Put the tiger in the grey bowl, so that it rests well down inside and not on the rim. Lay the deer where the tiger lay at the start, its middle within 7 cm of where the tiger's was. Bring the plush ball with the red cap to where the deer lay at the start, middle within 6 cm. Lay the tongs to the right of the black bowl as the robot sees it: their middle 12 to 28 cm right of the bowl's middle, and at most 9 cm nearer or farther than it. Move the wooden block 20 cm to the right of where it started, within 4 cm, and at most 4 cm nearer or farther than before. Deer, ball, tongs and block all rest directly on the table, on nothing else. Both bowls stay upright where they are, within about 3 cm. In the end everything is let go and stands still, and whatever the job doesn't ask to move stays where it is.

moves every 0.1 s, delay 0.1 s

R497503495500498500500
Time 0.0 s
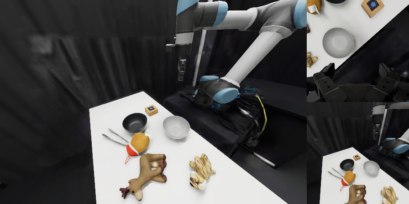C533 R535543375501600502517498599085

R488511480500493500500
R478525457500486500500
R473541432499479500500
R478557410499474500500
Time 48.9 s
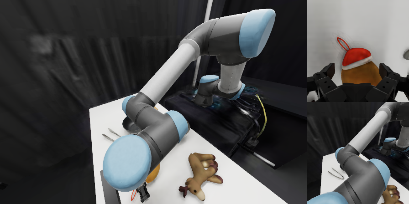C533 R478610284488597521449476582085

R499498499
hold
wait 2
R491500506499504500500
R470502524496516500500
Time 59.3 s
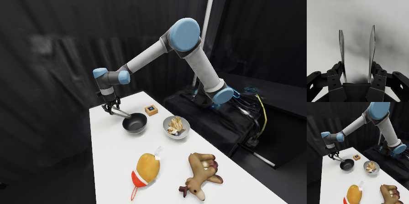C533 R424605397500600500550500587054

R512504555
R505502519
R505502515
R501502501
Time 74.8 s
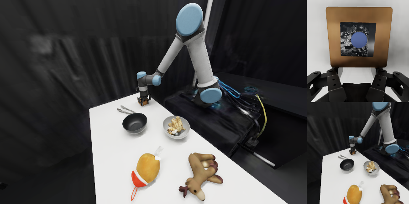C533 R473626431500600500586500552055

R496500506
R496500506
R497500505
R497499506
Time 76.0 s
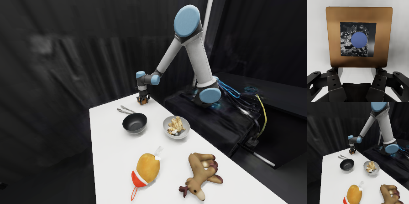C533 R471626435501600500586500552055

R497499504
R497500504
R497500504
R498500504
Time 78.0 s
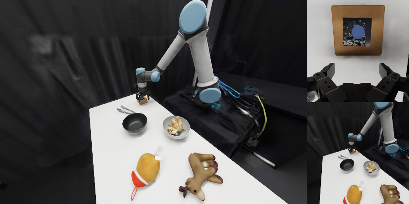C533 R472618434500600500586500551085

R500481498
R500480498
R500480498
R499480499
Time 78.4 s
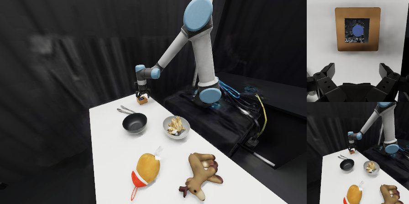C533 R472612434500600499586500551085

R499487499
R499493499
R499497499
R499497499
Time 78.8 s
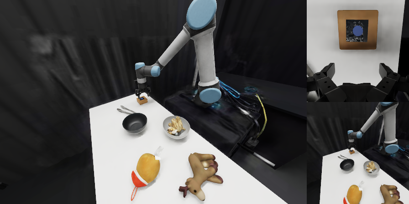C533 R472609434500600500586500551085

R499498499
R499498499
R499498499
hold
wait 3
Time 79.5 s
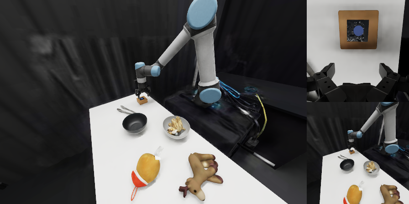C533 R472608434500600500586500551085

hold
hold
hold
hold
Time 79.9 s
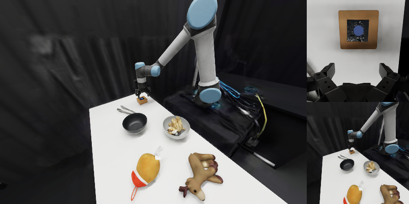C533 R472608434500600500586500551085

hold
hold
hold
hold
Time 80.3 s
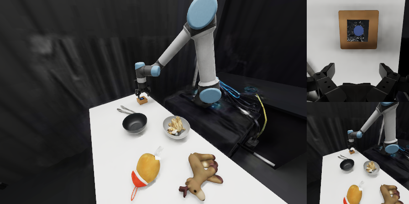C533 R472608434500600500586500551085

hold
hold
hold
hold
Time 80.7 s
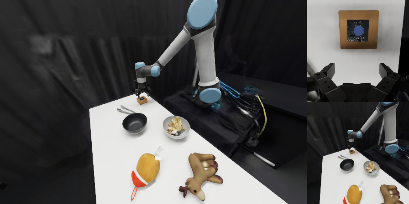C533 R472608434500600500586500551085

done
